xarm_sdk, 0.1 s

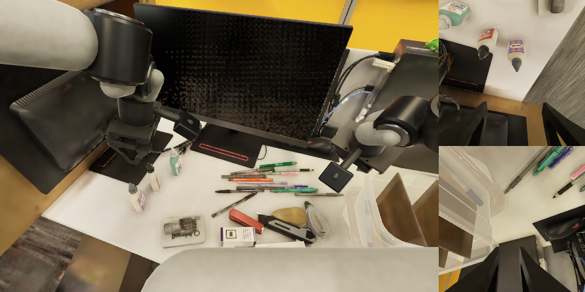R 364 -241 168, 23 -30 -92, 78 63 -1, 19. L 360 224 219, 1 26 -97, -100 3 0, 55. Base. Camera 61 60 538, 69 0 -72, 0 -100 0
right.set_servo_cartesian([364.3, -241.3, 168.0, -179.1, 22.4, 129.3])
right.set_gripper_position(175)
left.set_servo_cartesian([360.3, 223.6, 219.3, -179.7, 14.9, -91.4])
left.set_gripper_position(516)
base.move(0.0, 0.0, 0.0)

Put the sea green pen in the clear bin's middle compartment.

right.set_servo_cartesian([363.0, -216.5, 147.7, -177.7, 22.7, 122.4])
right.set_gripper_position(169)
left.set_servo_cartesian([360.4, 223.6, 219.3, -179.7, 14.9, -91.4])
left.set_gripper_position(525)
